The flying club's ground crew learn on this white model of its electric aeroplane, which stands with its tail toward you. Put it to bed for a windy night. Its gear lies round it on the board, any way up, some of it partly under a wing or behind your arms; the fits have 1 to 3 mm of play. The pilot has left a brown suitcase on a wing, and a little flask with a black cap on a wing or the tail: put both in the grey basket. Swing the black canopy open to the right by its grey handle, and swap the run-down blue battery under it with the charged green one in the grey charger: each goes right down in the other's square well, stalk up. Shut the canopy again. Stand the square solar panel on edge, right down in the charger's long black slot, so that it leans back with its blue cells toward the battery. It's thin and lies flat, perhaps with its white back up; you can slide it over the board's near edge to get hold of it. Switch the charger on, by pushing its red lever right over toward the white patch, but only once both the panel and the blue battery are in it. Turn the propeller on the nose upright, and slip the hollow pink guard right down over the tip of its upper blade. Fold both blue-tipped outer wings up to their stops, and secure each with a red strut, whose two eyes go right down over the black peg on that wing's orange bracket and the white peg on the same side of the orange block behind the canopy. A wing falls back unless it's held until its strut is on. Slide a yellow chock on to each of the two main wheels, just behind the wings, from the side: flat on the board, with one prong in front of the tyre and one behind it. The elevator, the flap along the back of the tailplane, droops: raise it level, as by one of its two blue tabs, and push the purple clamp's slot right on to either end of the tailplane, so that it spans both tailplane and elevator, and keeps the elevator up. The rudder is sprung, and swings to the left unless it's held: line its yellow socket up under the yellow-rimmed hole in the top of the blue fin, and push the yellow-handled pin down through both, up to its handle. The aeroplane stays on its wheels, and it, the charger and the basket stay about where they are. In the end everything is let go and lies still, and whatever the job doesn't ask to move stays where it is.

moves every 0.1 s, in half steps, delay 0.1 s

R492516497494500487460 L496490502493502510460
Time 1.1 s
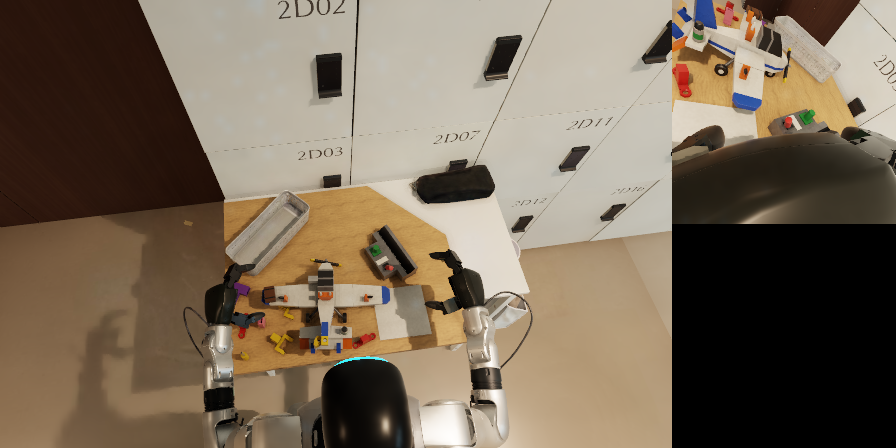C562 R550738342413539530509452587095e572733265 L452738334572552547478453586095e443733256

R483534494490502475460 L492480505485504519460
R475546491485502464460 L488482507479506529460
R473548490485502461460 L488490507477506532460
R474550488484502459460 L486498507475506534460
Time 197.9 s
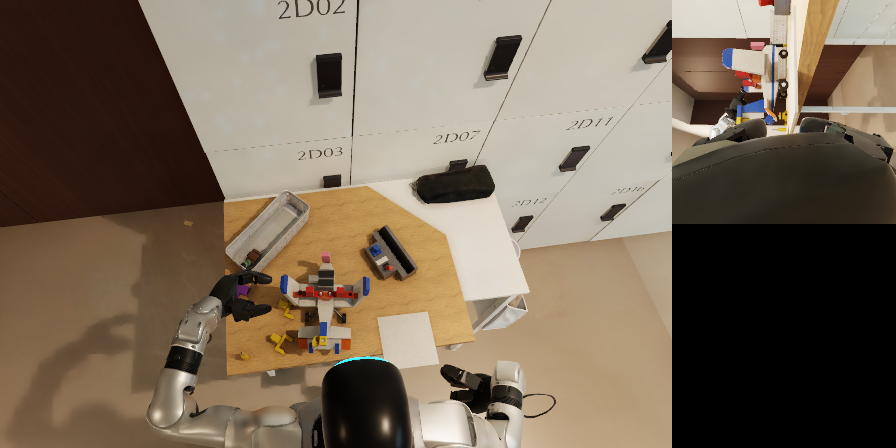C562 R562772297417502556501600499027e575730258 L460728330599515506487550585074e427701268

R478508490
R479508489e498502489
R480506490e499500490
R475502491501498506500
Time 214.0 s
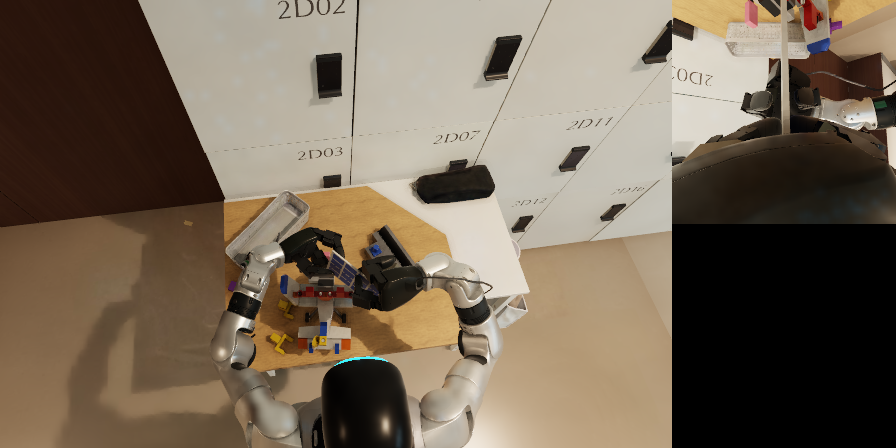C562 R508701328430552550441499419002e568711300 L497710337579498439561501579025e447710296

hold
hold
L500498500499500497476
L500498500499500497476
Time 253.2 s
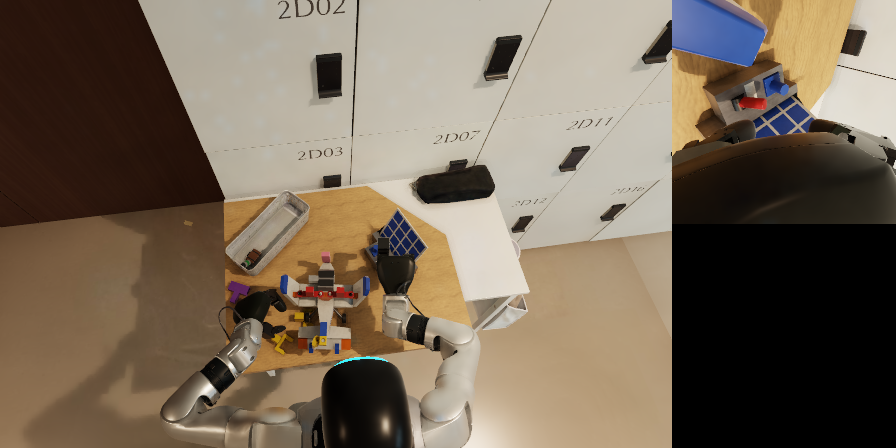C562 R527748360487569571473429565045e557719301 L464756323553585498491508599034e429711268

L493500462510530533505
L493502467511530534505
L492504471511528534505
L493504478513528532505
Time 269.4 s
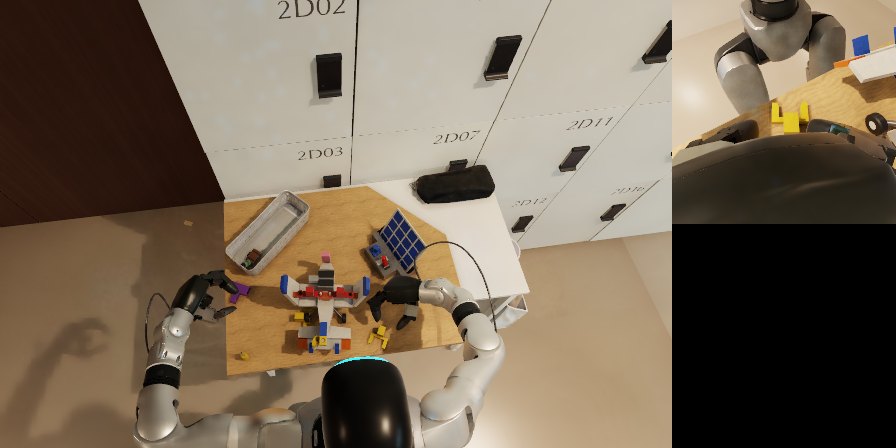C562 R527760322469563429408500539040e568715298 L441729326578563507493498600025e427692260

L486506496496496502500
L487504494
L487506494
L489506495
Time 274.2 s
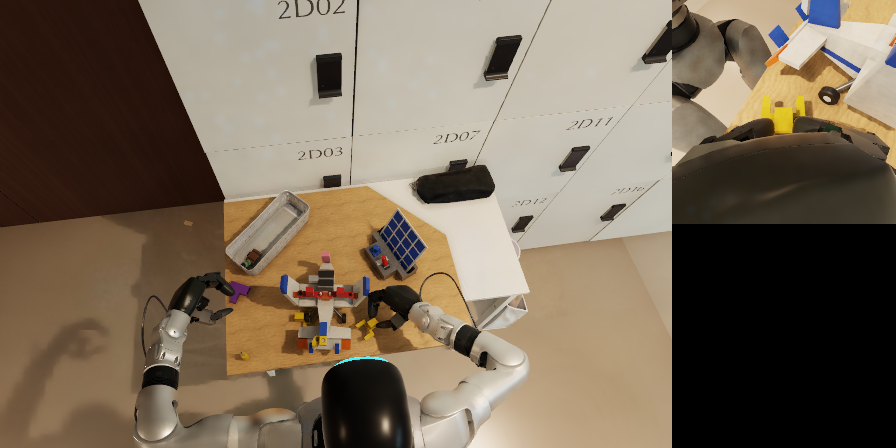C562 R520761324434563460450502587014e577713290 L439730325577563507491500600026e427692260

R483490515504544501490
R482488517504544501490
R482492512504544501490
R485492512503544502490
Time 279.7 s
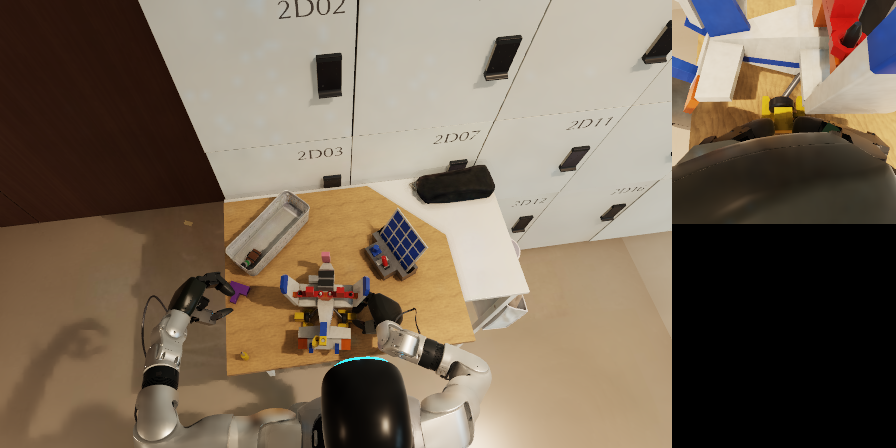C562 R508767328423564503504500600014e564729289 L439730325577563507491500600026e427692260

hold
hold
R498500499500500500518
R498500499500500500518
R498500499500500500514
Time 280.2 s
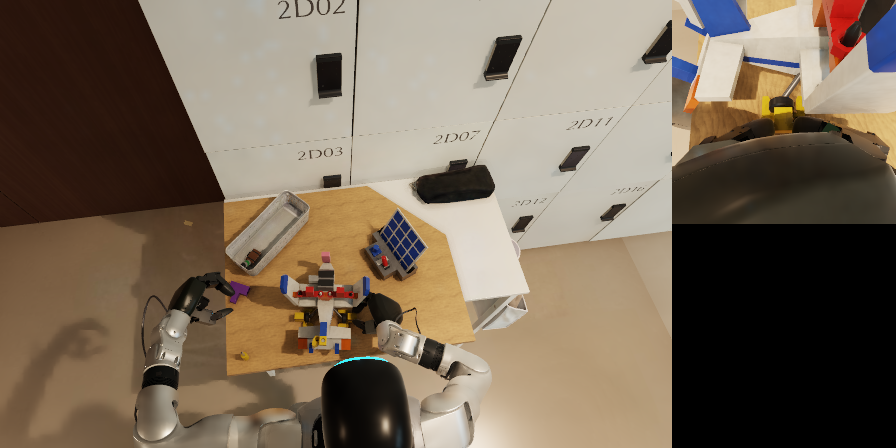C562 R508767328423564503504500600015e564729289 L439730325577563507491500600026e427692260

R503502502501502498509
R504502501501502498507
R504502501501502498506
R504502501499502497505
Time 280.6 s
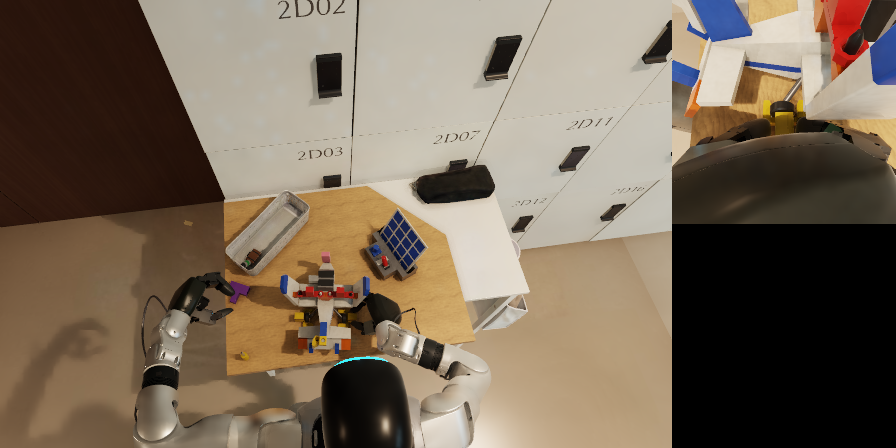C562 R508766328423563503504500600020e564729289 L439730325577563507491500600026e427692260

R503502499499500497505
R516490494500500500505 L496516507498486503500
R526476489500500500505 L491530513495470508500
R532470487500500500505 L489544514491460511500
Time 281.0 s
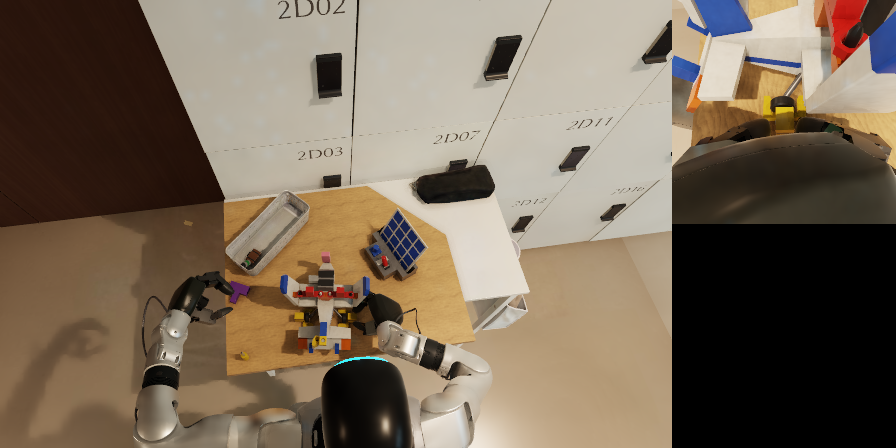C562 R510766328424564503504500600021e565728288 L439731326576564511486500599026e427692260

R528472487500500500505 L487548513489458510500
R517484492499500502505 L487548516489456510500
R508492495499500502505 L490548515490456508500
L489548514489456510500
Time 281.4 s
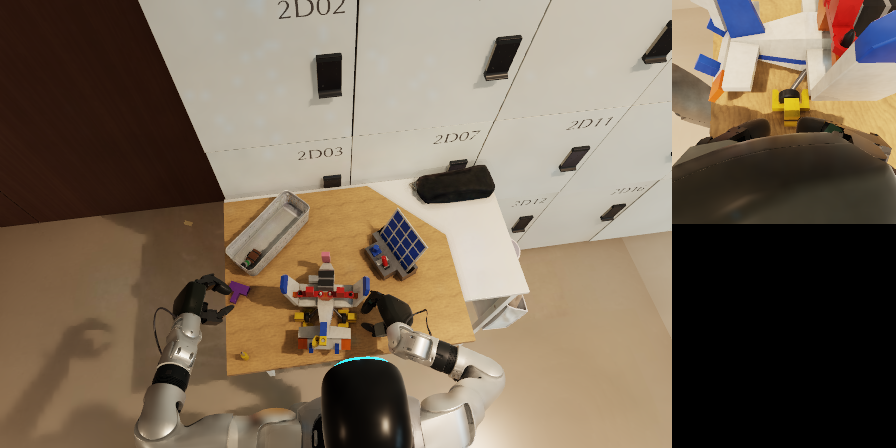C562 R514762326423564503504500600021e570726287 L436738329567570526462503592026e427694261

L487548513489456510500
L489548514489456510500
L488548511489458510500
L488548511488458511500
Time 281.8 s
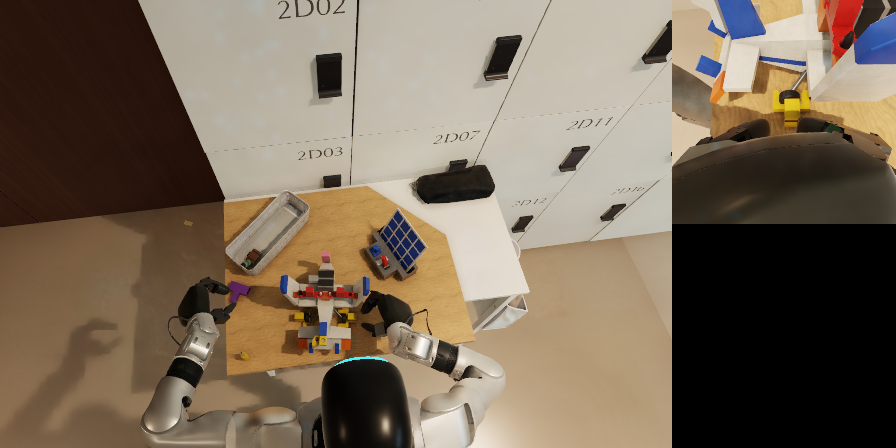C562 R514762326423564503504500600021e570726287 L434746332554575538439504579026e427700264

L486548510488458511500
L485548512488456511500
L485546512488458511500
L490530508491472506500
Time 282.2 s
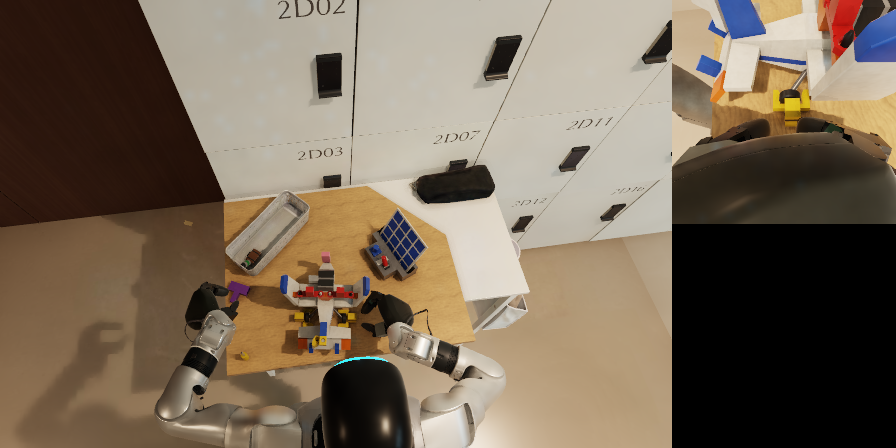C562 R514762326423564503504500600021e570726287 L433754335539580546420504560026e429707270

L491524506493476507500
L490522508495476508500
L498524511494476506500
L496516507497484505500
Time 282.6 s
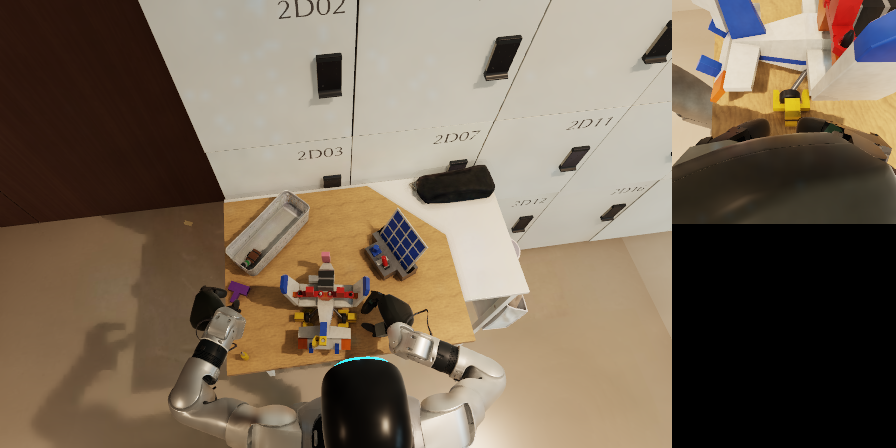C562 R514762326423564503504500600021e570726287 L431759336528583548411503546026e432713274

L497512508497488505500
L499512509498488503500
L503514509498488503500
L500514507497486505500
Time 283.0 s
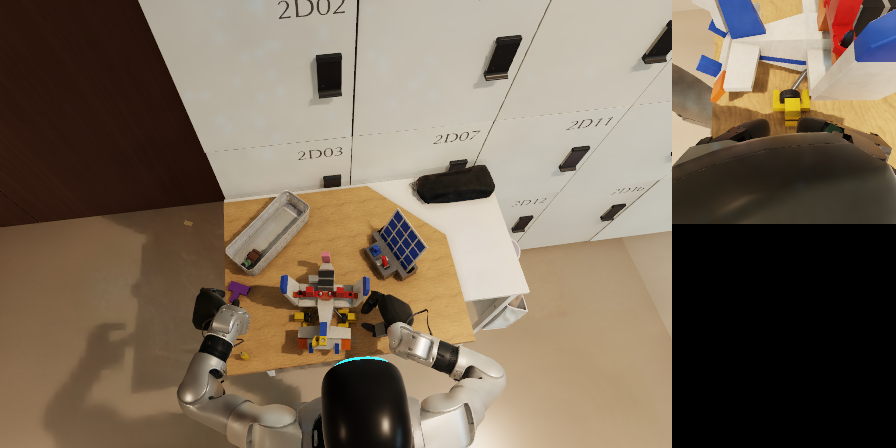C562 R514762326423564503504500600021e570726287 L430762337521585549407501537026e434715277

L501514510497488505500
L502508508498492503500
L504502505
L507498504
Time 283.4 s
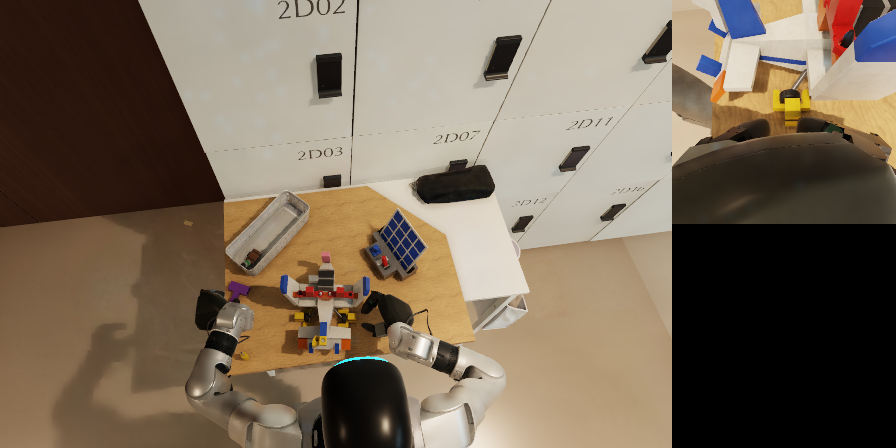C562 R514762326423564503504500600021e570726287 L429764338515586549404500529026e437717280

L509500504
L511500505
L508500505
L507500504
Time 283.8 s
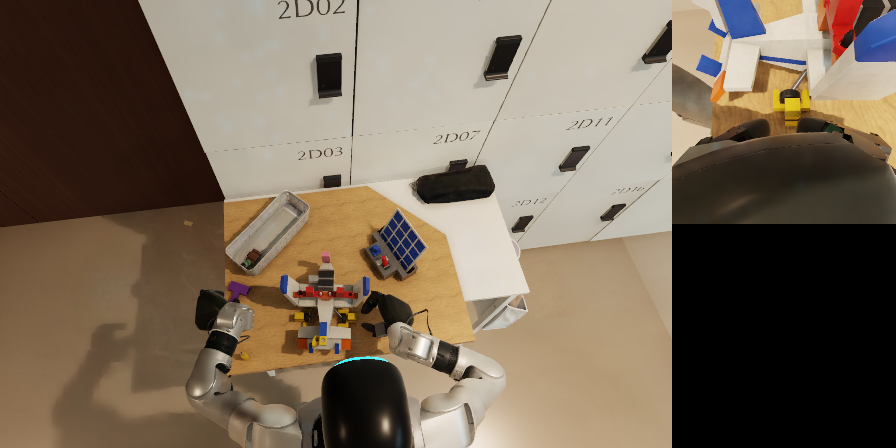C562 R514762326423564503504500600021e570726287 L429764338515586549404500529026e437717280

L505500503
hold
hold
hold
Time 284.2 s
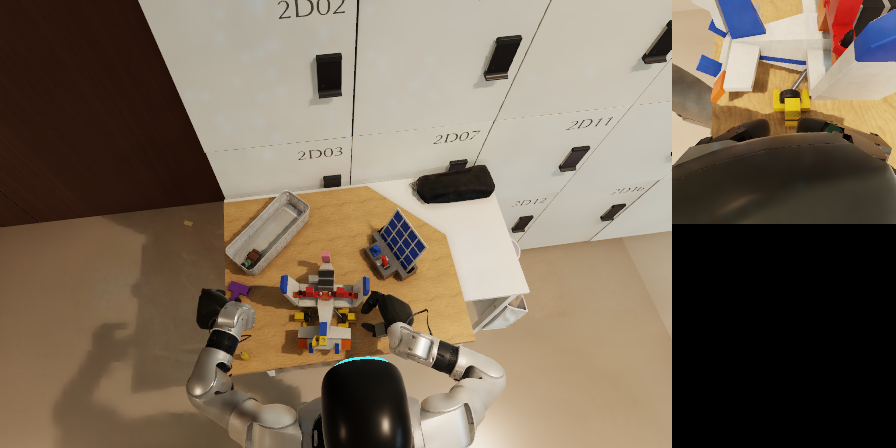C562 R514762326423564503504500600021e570726287 L430764338515586549405500530026e437717280

hold
L501512503
L501522506
L500526507
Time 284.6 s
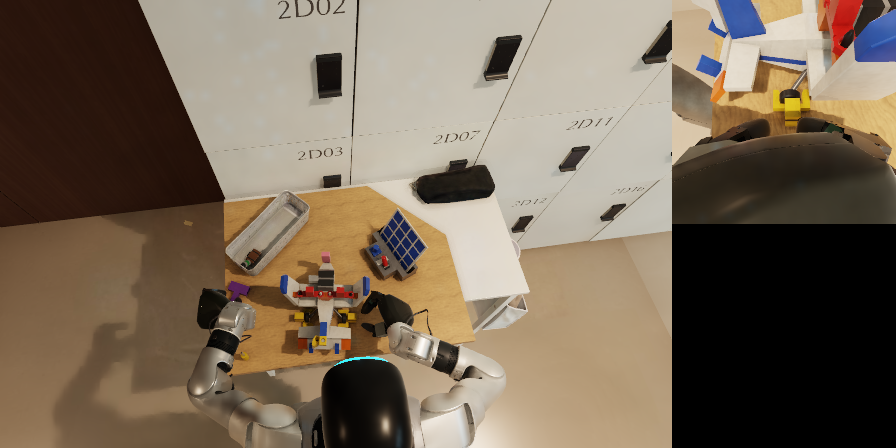C562 R514762326423564503504500600021e570726287 L430765339516586548405500531026e437718280

L498518506
L498516503
L499514504
L499516504
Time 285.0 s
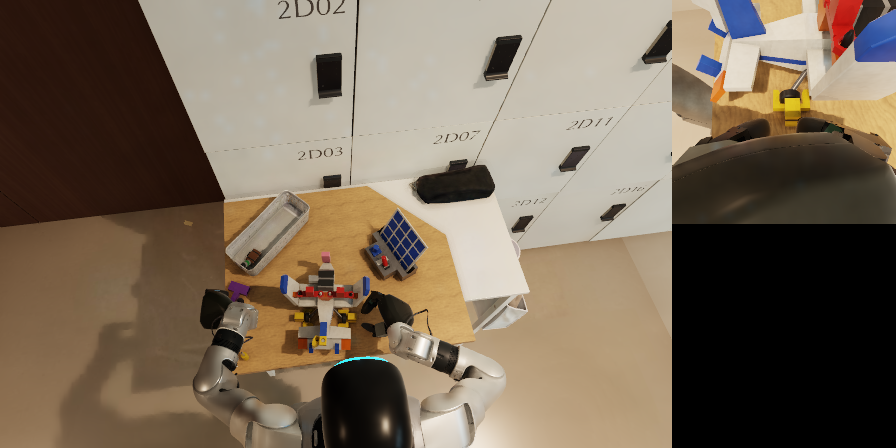C562 R514762326423564503504500600021e570726287 L430768340515586549405500531026e439720282

L499516504
L498514503
L498508503
L497504501
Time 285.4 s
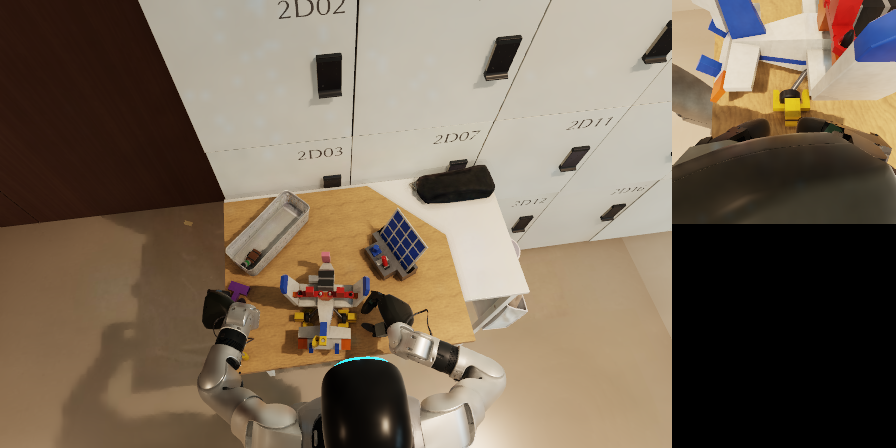C562 R514762326423564503504500600021e570726287 L431771340515586549405500531026e441721283

hold
hold
L498500499498500499472
L498500499498500499472
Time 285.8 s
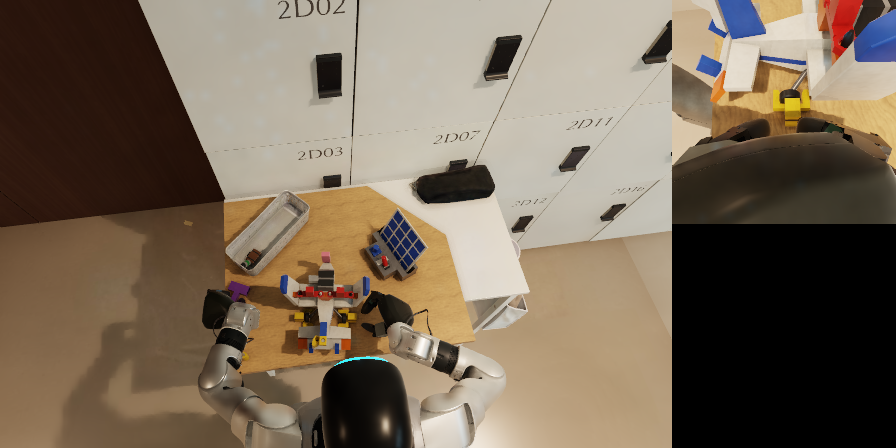C562 R514762326423564503504500600021e570726287 L431771340515586549405500531023e441721283

L498500499500500500482
L498500499500500500491
L498500499500500500491
L498502499500500500491
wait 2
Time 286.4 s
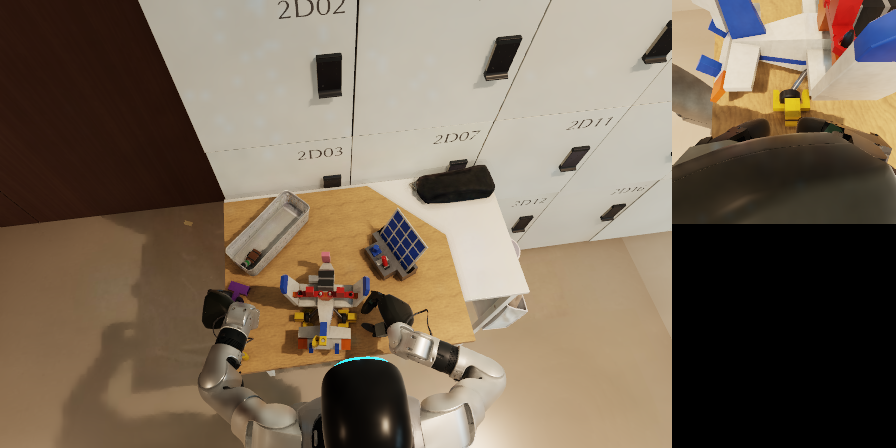C562 R514762326423564503504500600021e570726287 L431771341516586549405500531013e441721283

hold
hold
L498480499
L498460499
L513454492498514499491
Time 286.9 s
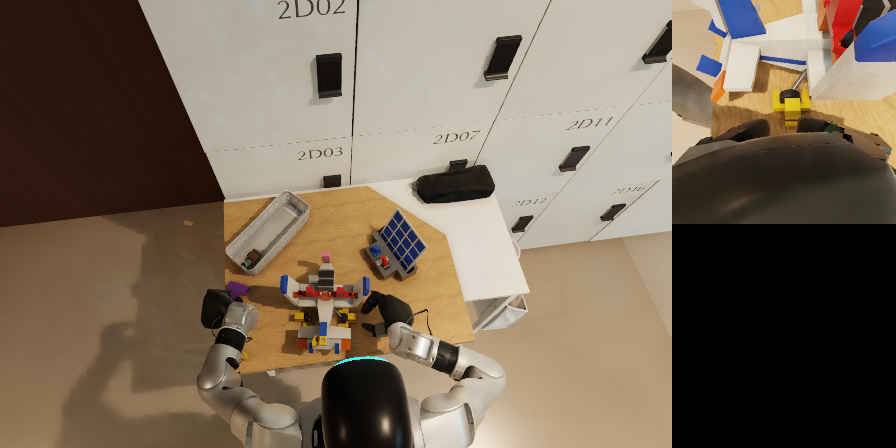C562 R514762326423564503504500600021e570726287 L430769340515586549405499531013e440720282

L530460486499528497491
L541472481501540498491
L549484477501544496491
L547490476501548498491
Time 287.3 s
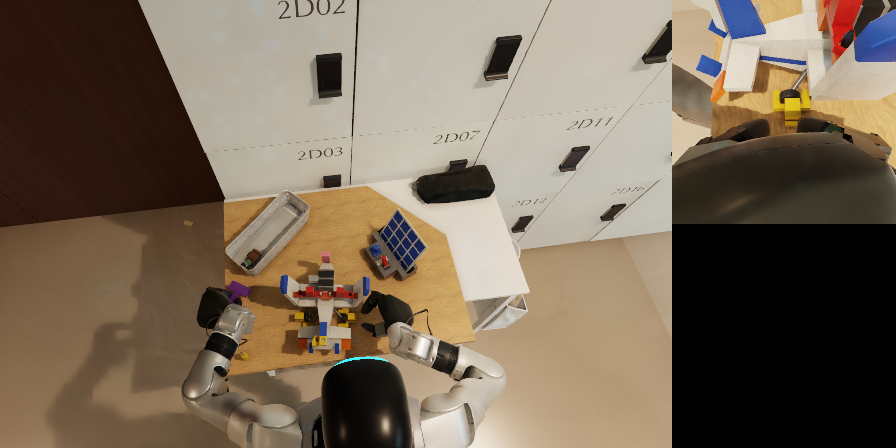C562 R514762326423564503504500600021e570726287 L433763337522586545411499545013e435716278

L544488476501548498491
L546486477503548499491
L546488477501548498491
L544488476501548498491
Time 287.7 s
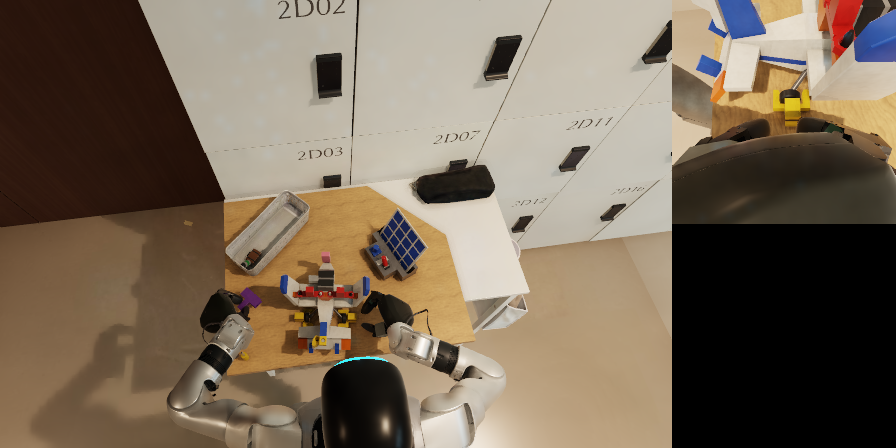C562 R514762326423564503504500600021e570726287 L439762332534586537427500568013e431712272

L542488475503548499491
L542488475502548501491
L542488475503548499491
L542488475501548498491
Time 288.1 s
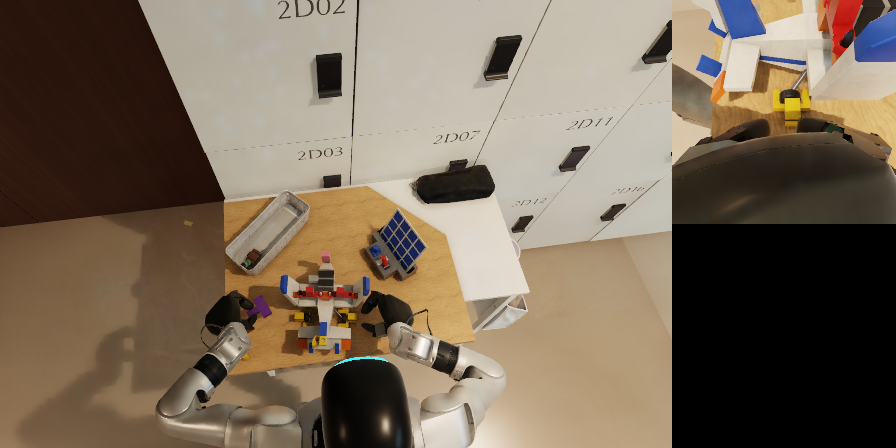C562 R514762326423564503504500600021e570726287 L446760328543586526448500586013e429707269

L541488474501548498491
L542488475500548500491
L542490472500548500491
L541492474500544500491
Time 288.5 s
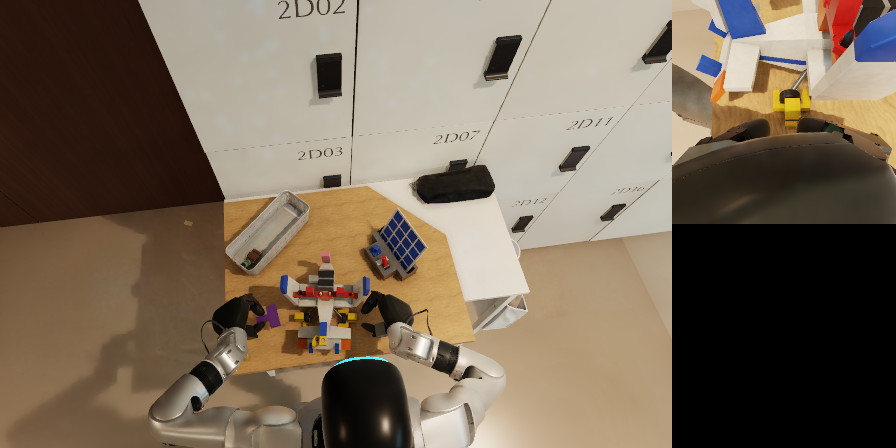C562 R514762326423564503504500600021e570726287 L452758323549586513474500597013e427703266

L536492478503538499491
L531494482501532498491
L519496489501520498491
L517502496500510500491
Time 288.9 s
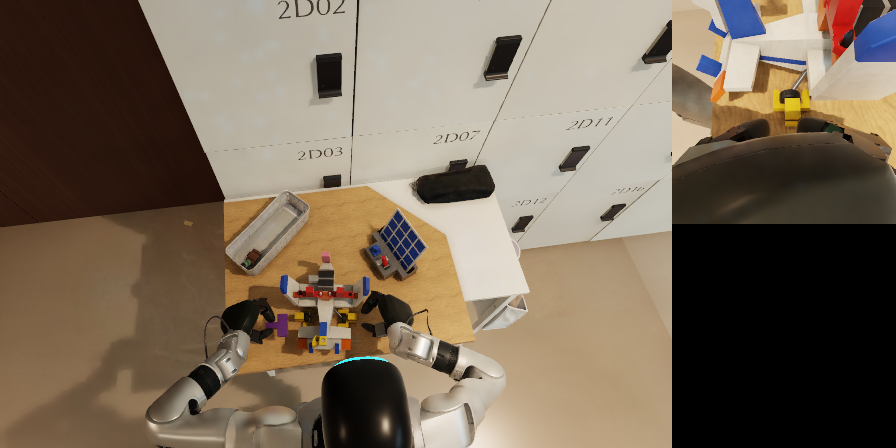C562 R514762326423564503504500600021e570726287 L458757319551586502496500600013e427701265

L515504503
L515506503500504500492
L515506503
L517506504
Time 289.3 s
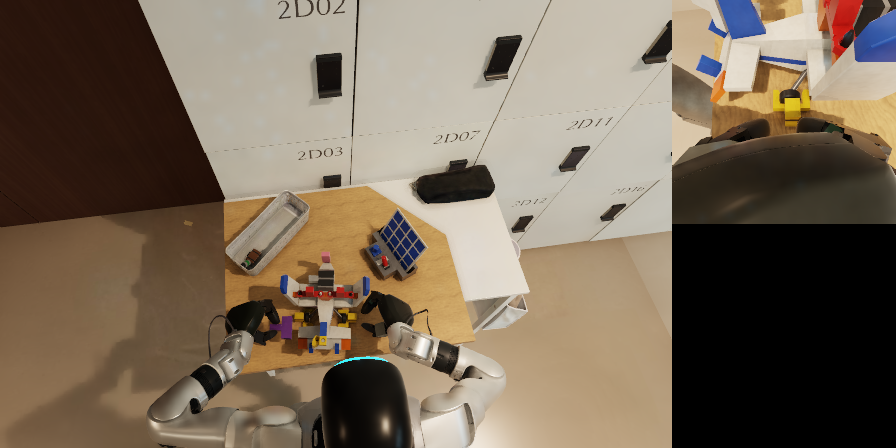C562 R514762326423564503504500600021e570726287 L460758318551586500500501600013e427702266

L516506505
L511502505
L507498504
L503496502
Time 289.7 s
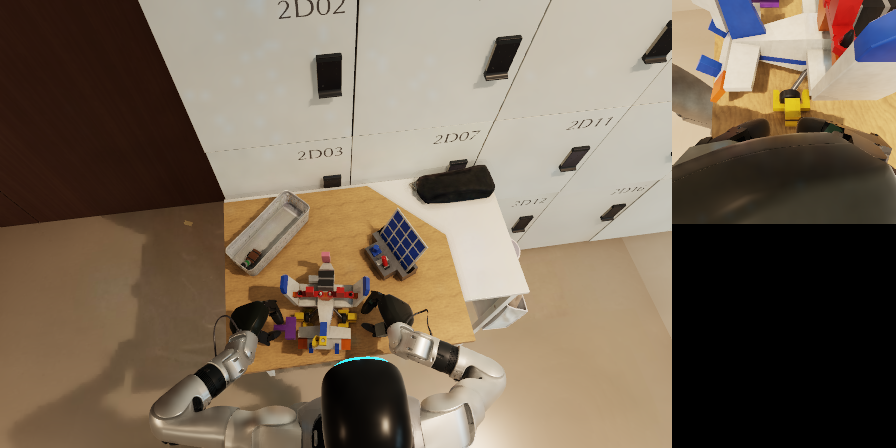C562 R514762326423564503504500600021e570726287 L462759319550586499500501600013e428704267

L505496503
L503496502
L502498504
L502498504
L501498503
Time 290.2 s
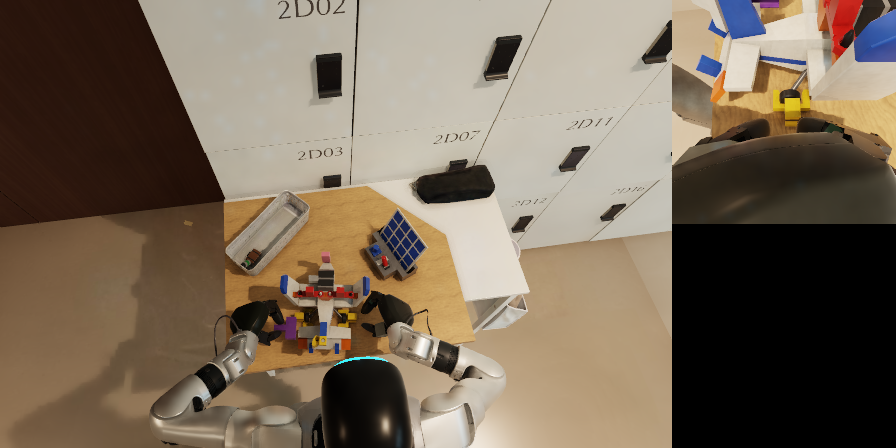C562 R514762326423564503504500600021e570726287 L462759319550586499500501600013e428704267

hold
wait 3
L506500502502502501492
L511500505
L511500505
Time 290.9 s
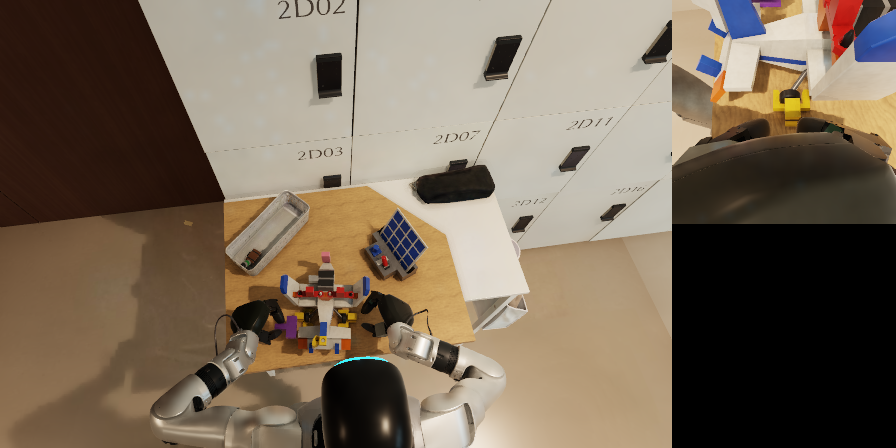C562 R514762326423564503504500600021e570726287 L463759319551586500500500600013e428704267

L509504501
L507506500
L507506500
L506506499
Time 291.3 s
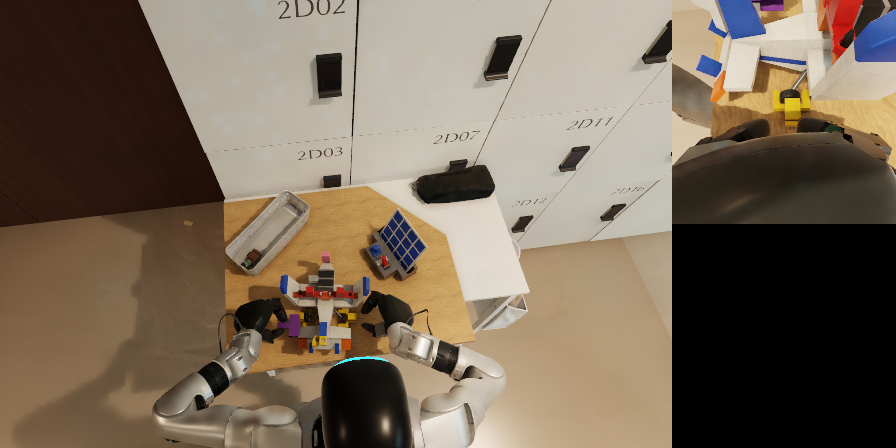C562 R514762326423564503504500600022e570726287 L465759320551586501501499600013e428706268

L504502498
L506500499
L509500497
L514498497
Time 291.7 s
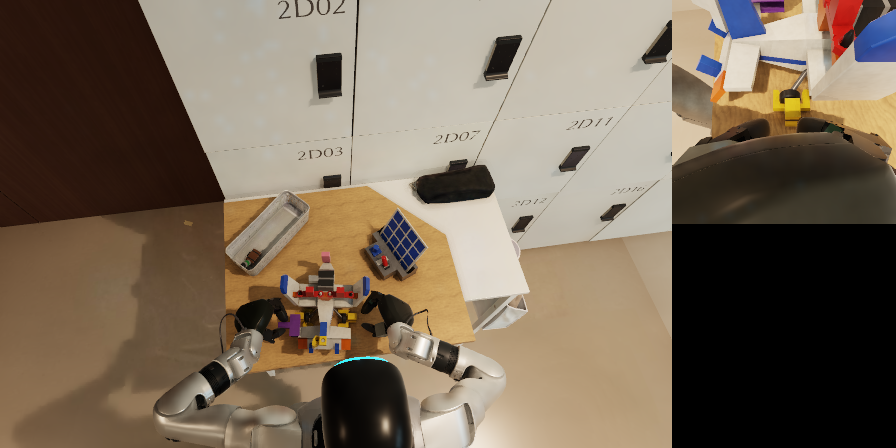C562 R514762326423564503504500600022e570726287 L465759320550587501500499600013e428706268

L519500496
L524502496
L517502496
L507502497
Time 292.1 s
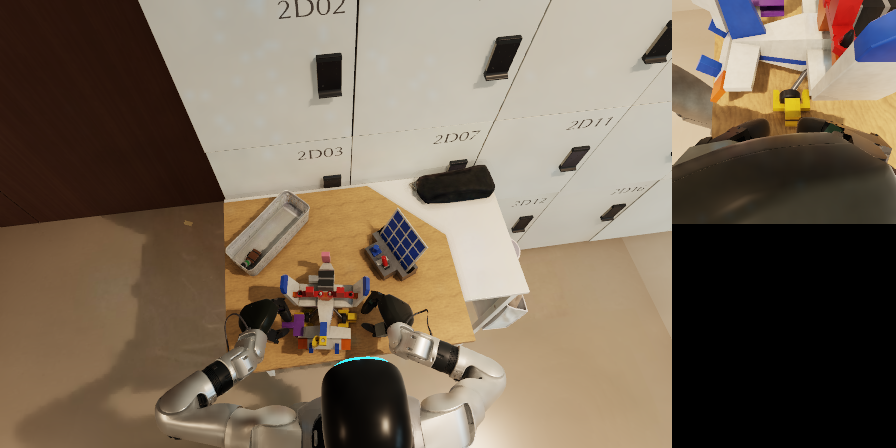C562 R514762326423564503504500600022e570726287 L467759320550587501501498600013e429707269

L504502498
L504502498
L504502498
hold
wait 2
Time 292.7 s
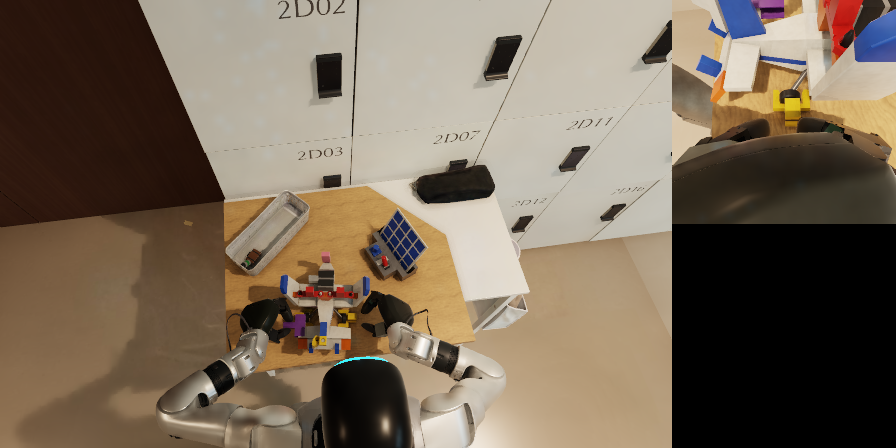C562 R514762326423564503504500600022e570726287 L468759320550587501501499600013e429707269

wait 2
L501500491
L500500486
L500500486
L500500486
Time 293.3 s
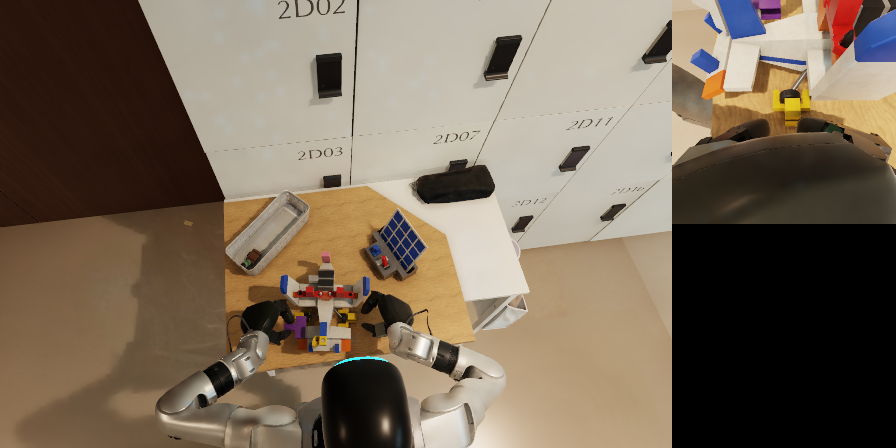C562 R514762326423564503504500600022e570726287 L468759319550586500501499600012e429707269

L500498486
L499498487
L499498487
L498500484
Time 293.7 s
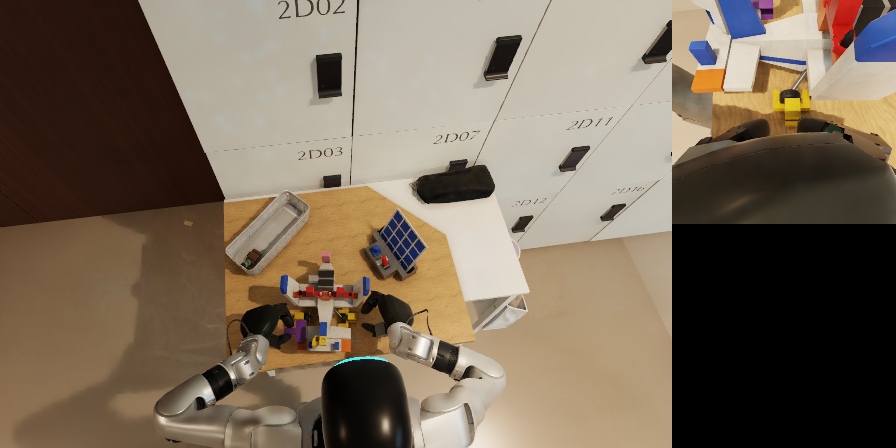C562 R514762326423564503504500600022e570726287 L468759317550586500501499600012e428706268

L497500486
L499498487
L500498486
L500498486
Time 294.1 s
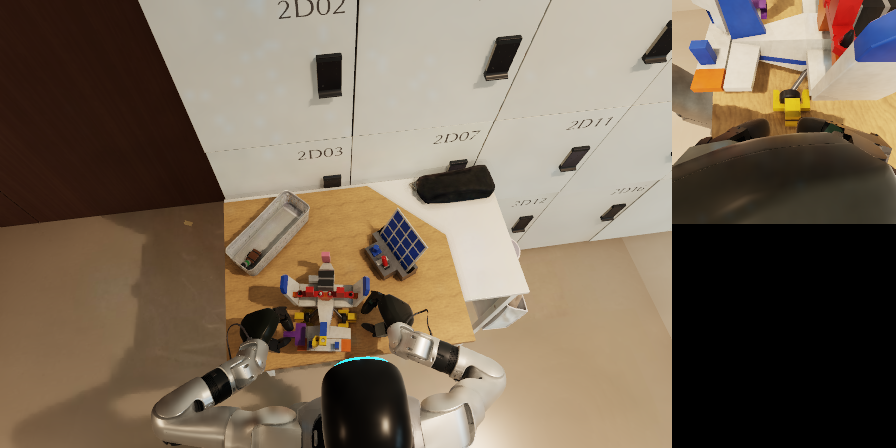C562 R514762326423564503504500600022e570726287 L468759314550587500501499600012e428706267

L505500492
L510500495
L509500497
L507498497
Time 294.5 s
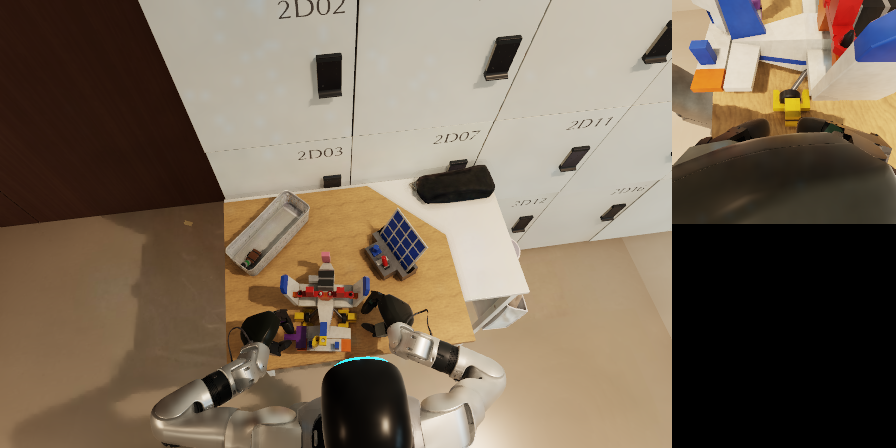C562 R514762326423564503504500600022e570726287 L469759313550587500500499600012e428705266

L506498499
L506498499
L506498499
L506498499
L506498499
L506498499
L503498499
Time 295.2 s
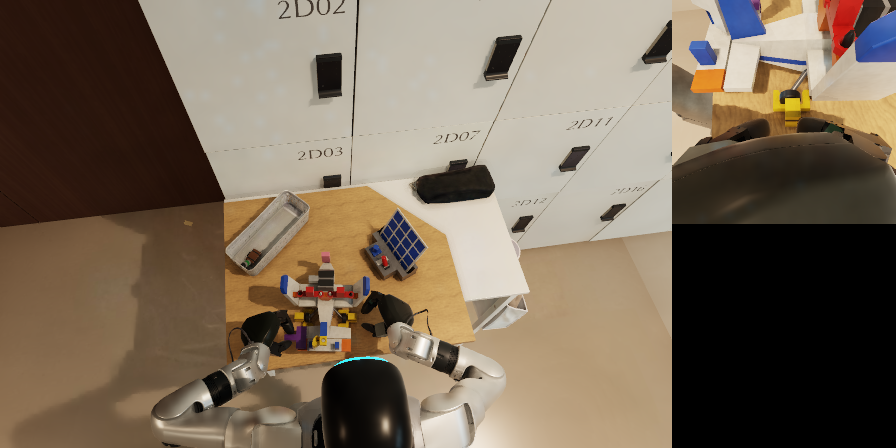C562 R514762326423564503504500600022e570726287 L469759313549587500500499600012e428706266

hold
hold
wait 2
L500500500502500501521
L499500502502500501521
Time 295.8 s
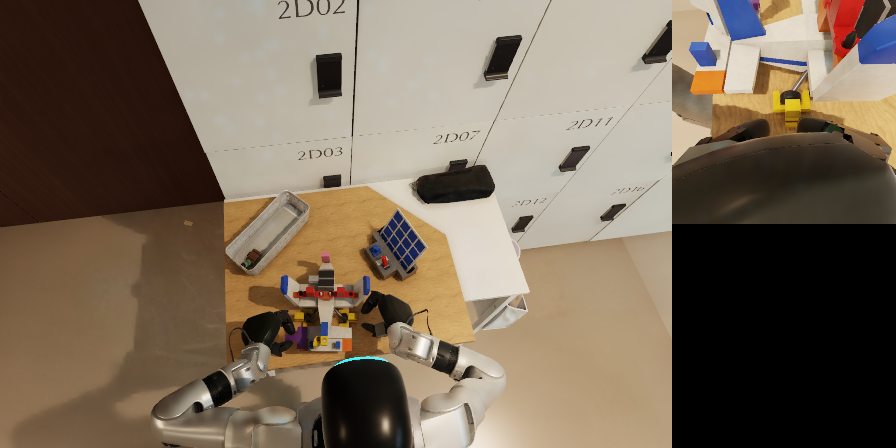C562 R514762326423564503504500600022e570726287 L469759313550587500501499600013e428706266

L500500500500500500516
L493504500499498504510
L493504500499498504508
L494502501501500503506
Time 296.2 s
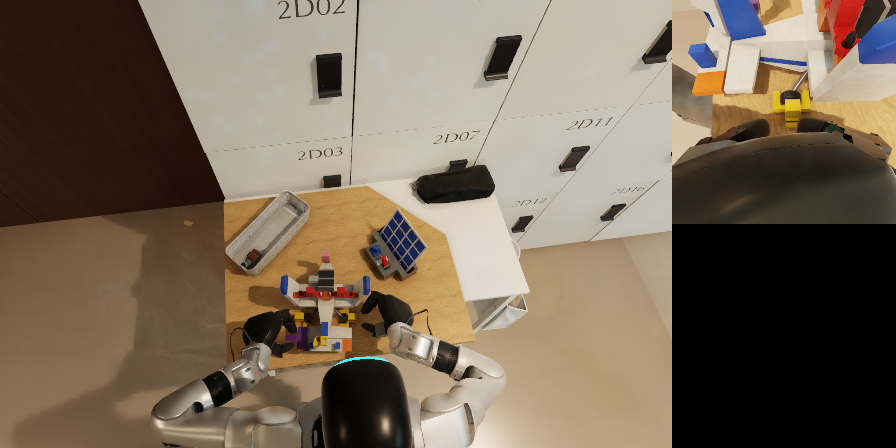C562 R514762326423564503504500600022e570726287 L470759313551586500501499600021e428706266

L497500501500500500505
L499500502500500500505
L498502499499500502505
L491478499499500502505
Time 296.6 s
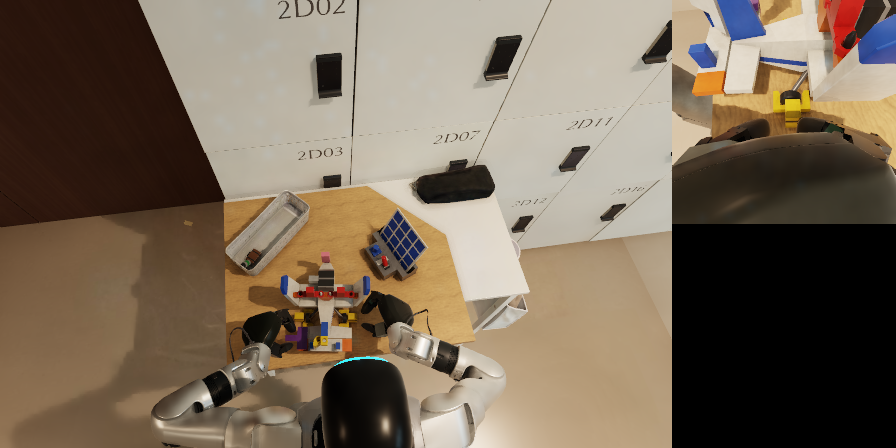C562 R514762326423564503504500600022e570726287 L470759313550586501501499600023e428705266

L486456500
L481448497504514505515
L481454492509528508515
L480468490516538513513
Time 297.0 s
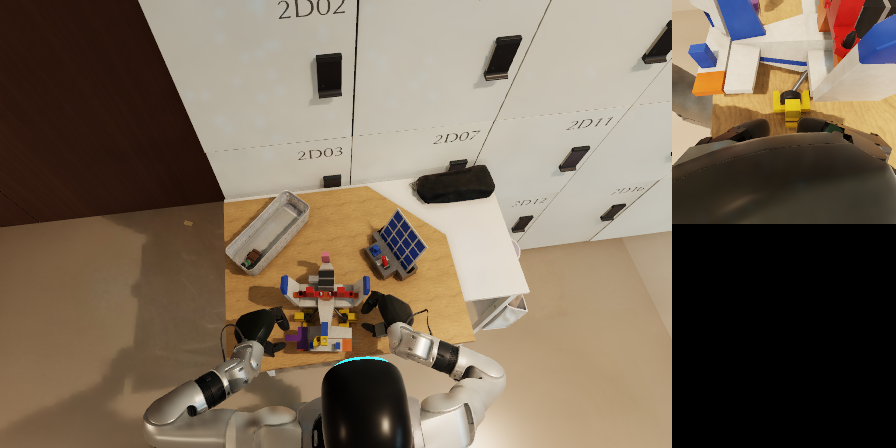C562 R514762326423564503504500600022e570726287 L466753312547588499505499600027e427699264

L482480488517542514509
L481492485514542516507
L477492485515542517506
L477496485515542517505
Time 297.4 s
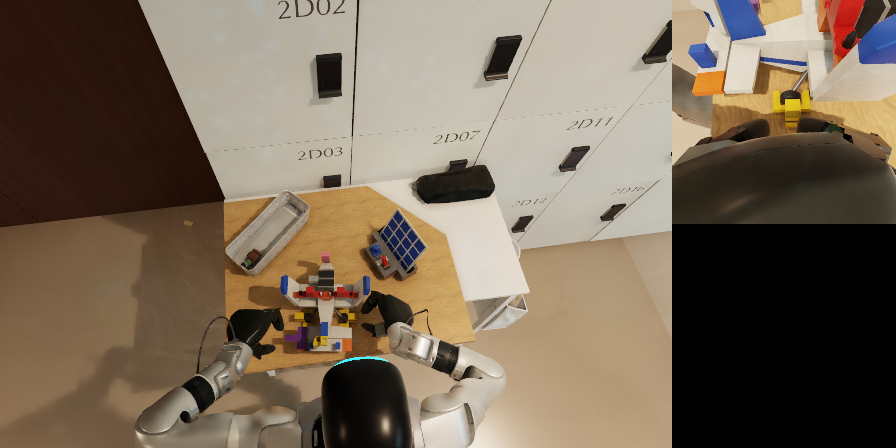C562 R514762326423564503504500600022e570726287 L462749310539592498529491595033e427692260

L475498484512540518505
L475500484512540518500
L472500484514540519500
L473500483515540517500
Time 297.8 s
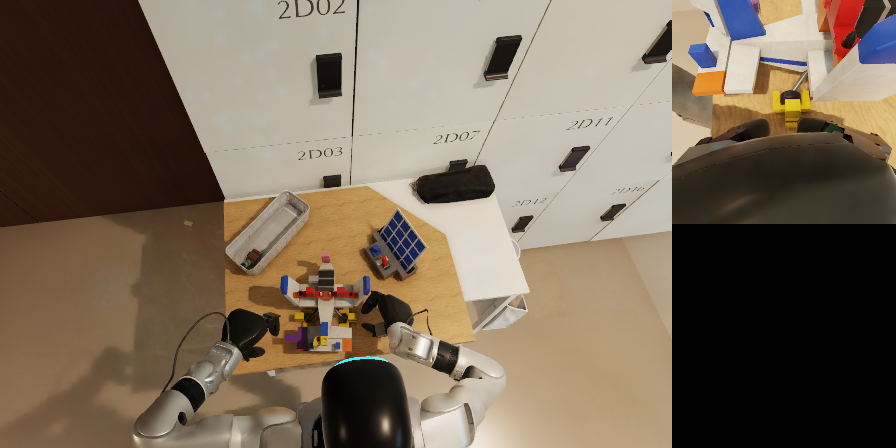C562 R514762326423564503504500600022e570726287 L458749308528596497552487584034e427689258

L471500481514540519500
L470502483512538518500
L470502483512538518500
L469504485515538517500
